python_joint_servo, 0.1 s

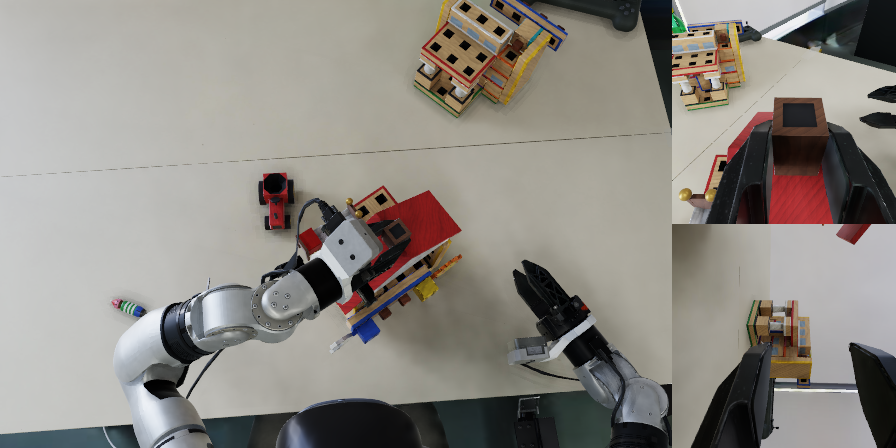R joints 18 -58 -12 14 -48 -50 -29, 255 -258 116, 86 51 -2, 2 1 100, 44. L joints -65 38 -32 -30 -90 50 29, 285 -75 234, 51 -82 -27, -85 -52 -1, 24. Camera 69 12 950, 31 -2 -95, -8 -100 0
right.servo_j([0.310, -1.015, -0.217, 0.238, -0.836, -0.864, -0.504])
right.gripper.move(0.044)
left.servo_j([-1.126, 0.672, -0.555, -0.532, -1.575, 0.879, 0.507])
left.gripper.move(0.024)

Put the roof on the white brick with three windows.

left.servo_j([-1.117, 0.675, -0.554, -0.530, -1.566, 0.878, 0.484])
left.gripper.move(0.010)
